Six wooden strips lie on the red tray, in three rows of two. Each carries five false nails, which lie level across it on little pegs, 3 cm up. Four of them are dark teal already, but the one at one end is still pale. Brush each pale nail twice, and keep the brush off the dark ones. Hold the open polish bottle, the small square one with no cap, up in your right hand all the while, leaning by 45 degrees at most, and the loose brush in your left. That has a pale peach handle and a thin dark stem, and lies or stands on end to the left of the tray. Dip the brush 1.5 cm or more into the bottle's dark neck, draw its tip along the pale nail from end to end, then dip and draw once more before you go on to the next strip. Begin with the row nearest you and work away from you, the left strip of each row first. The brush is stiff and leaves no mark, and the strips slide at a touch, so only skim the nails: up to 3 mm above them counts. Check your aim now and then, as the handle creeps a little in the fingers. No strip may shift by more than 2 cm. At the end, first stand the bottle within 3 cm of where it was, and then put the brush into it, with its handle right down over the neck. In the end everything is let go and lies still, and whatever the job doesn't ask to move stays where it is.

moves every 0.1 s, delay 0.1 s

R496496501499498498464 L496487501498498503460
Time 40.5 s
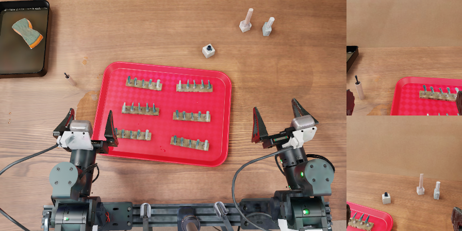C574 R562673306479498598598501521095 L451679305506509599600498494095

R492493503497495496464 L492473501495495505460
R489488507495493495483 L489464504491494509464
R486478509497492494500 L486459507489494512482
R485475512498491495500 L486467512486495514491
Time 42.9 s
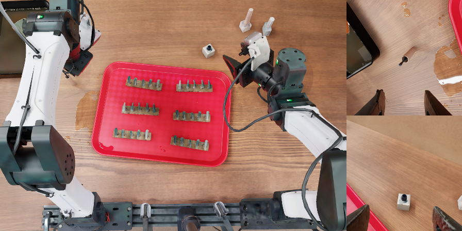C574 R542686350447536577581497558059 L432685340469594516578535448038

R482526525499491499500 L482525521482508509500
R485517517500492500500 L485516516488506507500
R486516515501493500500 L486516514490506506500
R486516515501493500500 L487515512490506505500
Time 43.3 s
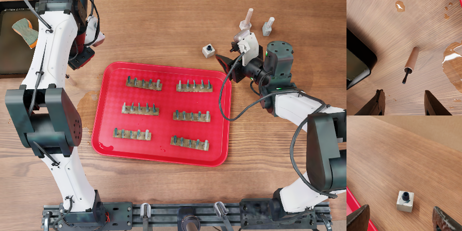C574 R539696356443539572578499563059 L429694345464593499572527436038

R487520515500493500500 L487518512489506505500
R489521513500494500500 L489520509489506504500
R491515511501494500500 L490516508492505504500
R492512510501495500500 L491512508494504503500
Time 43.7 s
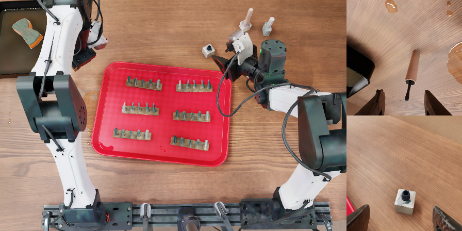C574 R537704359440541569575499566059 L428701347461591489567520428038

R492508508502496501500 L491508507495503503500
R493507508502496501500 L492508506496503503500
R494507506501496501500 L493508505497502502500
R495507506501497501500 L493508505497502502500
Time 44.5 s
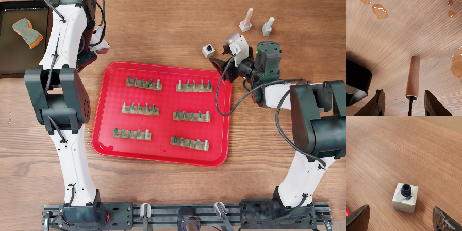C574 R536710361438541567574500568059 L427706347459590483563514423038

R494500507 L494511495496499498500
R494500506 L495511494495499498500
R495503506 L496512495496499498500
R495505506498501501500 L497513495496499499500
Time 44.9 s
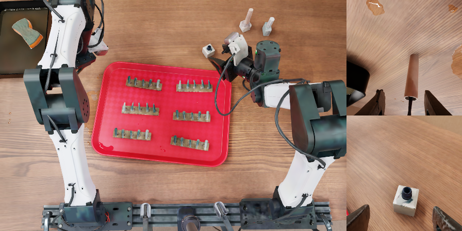C574 R535710361438541567573499568059 L426707346459589480563512423038

R496505506 L497511496496499499500
R496502506 L497510497497499499500
R497501506 L497509498
R497501506 L497507498
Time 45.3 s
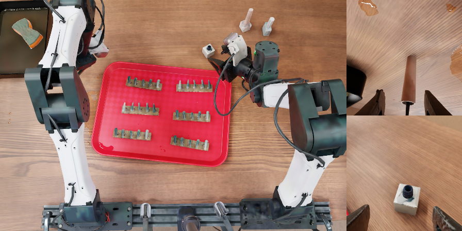C574 R535711361438542567574500568059 L426709346459589478563510423038

R497501506 L497507498
R497501505 L497506498
R497501503 L498506498
R498501502 L499504499
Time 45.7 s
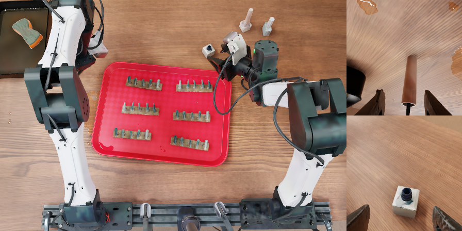C574 R534711362438541567574501568059 L425709345460589477563509423038

L500502499
hold
hold
hold
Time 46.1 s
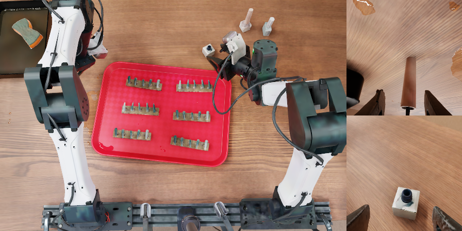C574 R534711363438542567574501567059 L425710345460589477564508423038

R498502504501499500500 L498504499499499500500
R496505508 L496507498498499499500
R493509510 L495511496496498499500
R492509510 L495512495496498499500
R495506507 L497508496
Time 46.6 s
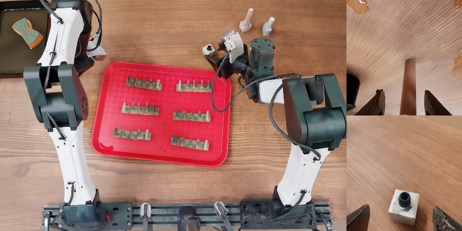C574 R533713365438542567574501568059 L424712344461588474564506424038

R496505507 L497504497498499500500
R497504506502499500500 L498504497
R496504506 L497505497498500500500
R497503504 L498505497
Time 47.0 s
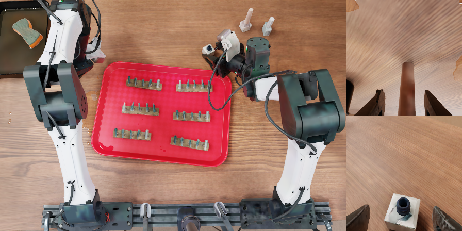C574 R531716367438541566573501568059 L423715343462588471566503425038

R496503504 L498505498498500500500
R496503504 L498505497498499500500
R495505504 L498506497498499500500
R497503503 L498503498
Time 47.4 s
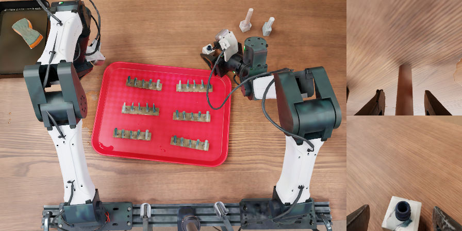C574 R530718369437541566573501569059 L422717342462587469566501425038

R499501502 L499502499
hold
hold
hold
hold
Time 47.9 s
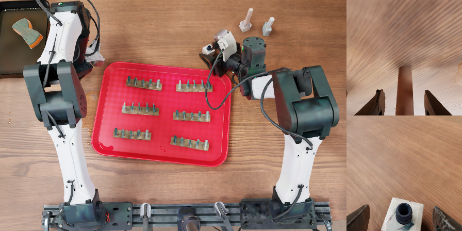C574 R529718369437541566573501569059 L422717341462587468566501425038

R500499500501500500460 L500500500500500500462
R500500500500500500460 L500499500500500500462
R500500500500500500462 L500499500500500500486
R500500500500500500473 L500499500500500500486
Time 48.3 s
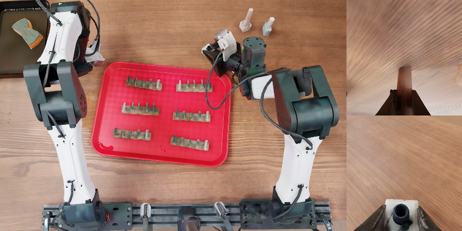C574 R529718369437541566573500569028 L422717341462587468566501425014

R500500500500500500473 L500499500500500500486
R500500499500500500473
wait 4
L499491504506499497490
L499483508511499493490
L499482506515499487490
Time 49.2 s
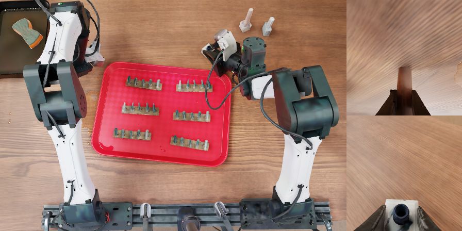C574 R529718369437541566573500569027 L422717341463587467566500425014

L500481505518500483490
L503481503519501481490
L505483503519502479490
L507486503519503479490
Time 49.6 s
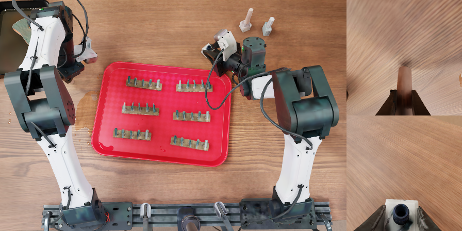C574 R529718369437540566573500569027 L420716342476595480569502428014

L508489503519504478490
L509489504519504478490
L510489505520505478490
L511489506521505479490
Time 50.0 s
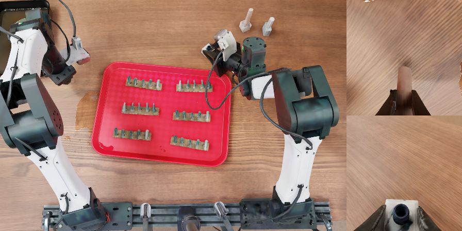C574 R529718369437540566573500569027 L419717341496600496569500428014

L511489506522505479490
L511488506522505479490
L511488506522505478490
L511488506522505479490
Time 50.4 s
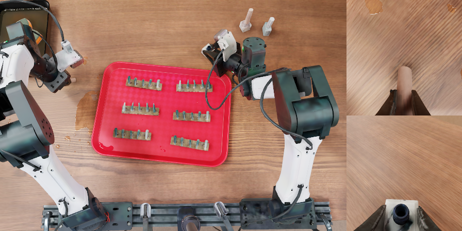C574 R529718369437540566573500569027 L419718342516598515569500428014

L511488506523505479490
L512493505522505478490
L513498504520505478490
L513497503515504484490
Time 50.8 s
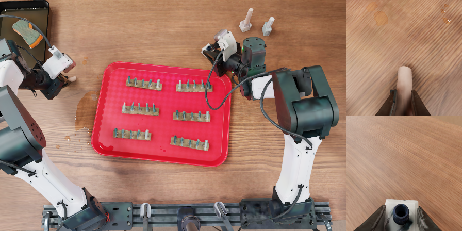C574 R529718369437540567573500569027 L419720342537586535568500427014

L512497504516504484490
L510498504518504483490
L507499502520503481490
L507499500520503480490
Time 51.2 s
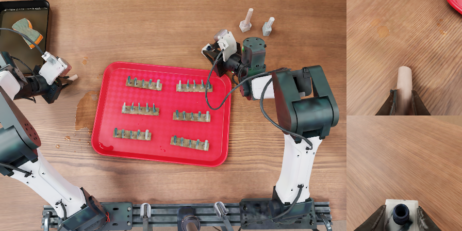C574 R529718369437540567573500569027 L420721343549573547568502426014

L509497500518504482490
L509496499516504485490
L510496497511504488490
L511497495507503491490
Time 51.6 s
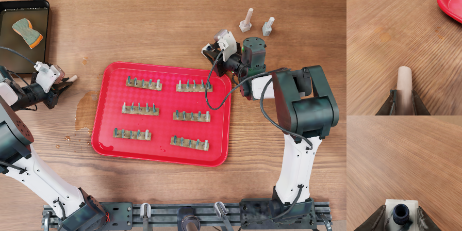C574 R529718369437540567573500569027 L420722343560557557567503426014

L510498495504503493490
L508500495502502495490
L506502496501501496490
L505502496501501497490
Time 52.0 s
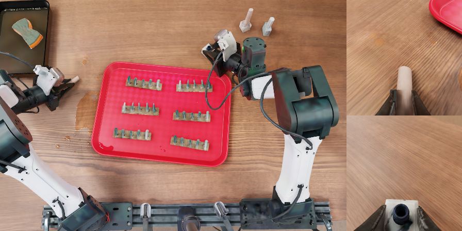C574 R529718369437540567573500569027 L421722342563552557566502425014

L505502496500501497490
L505502496
L504502497
L504502497
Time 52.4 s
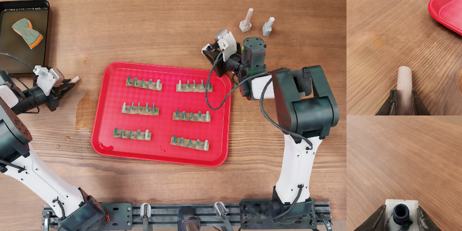C574 R529718369437540567573500569027 L421722342564551557566501425014

L503502497
L503502497
L503502498
L502502498
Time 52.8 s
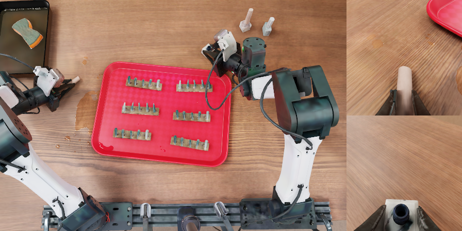C574 R529718369437540566573500569027 L422722342565550558566501425014

L501502499
hold
hold
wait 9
L500501499500500500524
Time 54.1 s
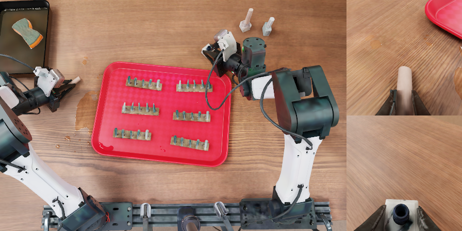C574 R529718369437540566573500569027 L422722342565549557566501425014

L500501499500500500524
L500501500500500501518
hold
hold
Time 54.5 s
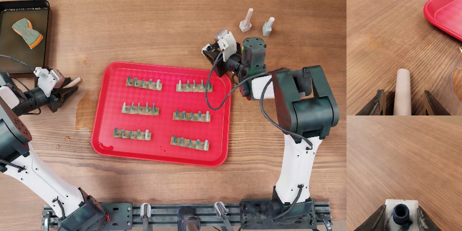C574 R529718369437540566573500569027 L423722342566549557566500425037

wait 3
L497491505495499506500
L495481510491499512500
L494480512488498518500
L494480514487499522500
L493480514488498523500
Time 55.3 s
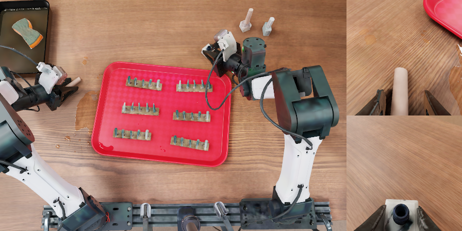C574 R529718369437540566573500569027 L423722341562561550565496424037

L492478514489498523500
L492477513489498523500
L491475513490498523500
L491478512490498523500
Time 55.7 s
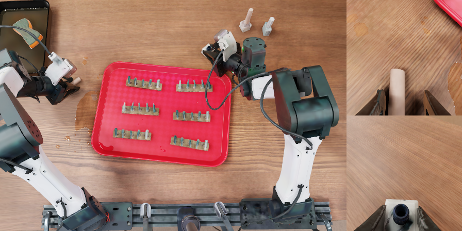C574 R529718369437540566573500569027 L424722341548581534565493424037

L490481511489498523500
L490478512490497523500
L490476514491497523500
L491476516491497522500
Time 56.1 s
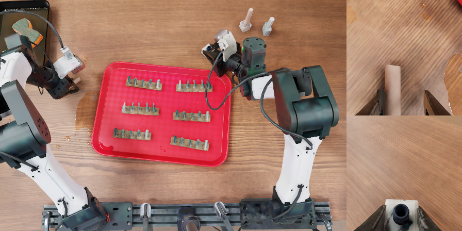C574 R529718369437540566573500569027 L423721339530594516566492425037

L492478516491496522500
L492480516492496522500
L493480515492496522500
L494478517493496522500
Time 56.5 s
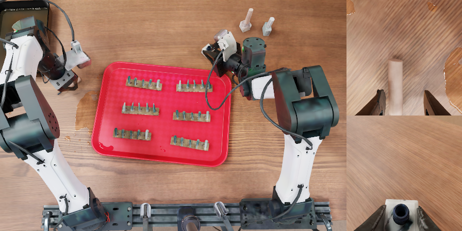C574 R529718369437540566573500569027 L423718339509600498567492426037

L494478518494497523500
L495477518495497523500
L496477517496497523500
L496478517499497520500
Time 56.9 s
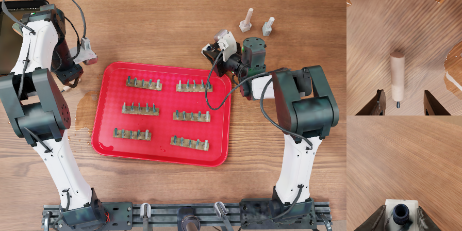C574 R529718369437540566573500569027 L423716340488598482567494426037

L497479517502498517500
L499486515504499510500
L502492514505500504500
L505496512505501500500
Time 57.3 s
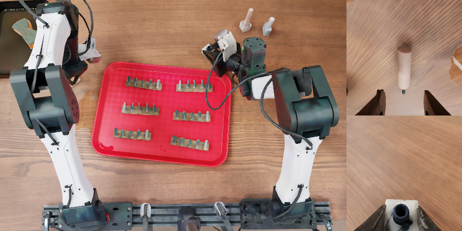C574 R529718369437540566573500569027 L422714341473593475567500426037

L507496512506501498500
L508495511506501497500
L508496509505501497500
L509498508504501497500
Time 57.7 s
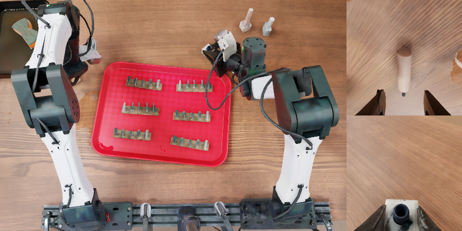C574 R529718369437540566573500569027 L422715341473593475567499426037

L510499507503501497500
L510500507503502497500
L510499507503502497500
L509497508504501497500
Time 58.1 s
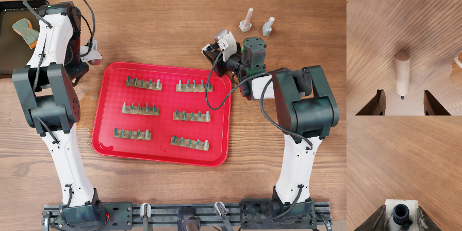C574 R529718369437540566573500569027 L422716341473593474567499425037

L508496508504501497500
L508495509505501497500
L508495509505501497500
L508495509505501497500
L507495507504500498500
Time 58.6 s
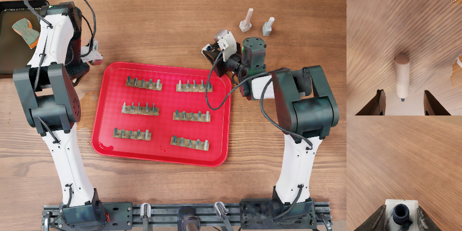C574 R529718369437540566573500569027 L423717341473593474566499425037

L505494505503500498500
L503494504503500499500
L501494504
L500494504
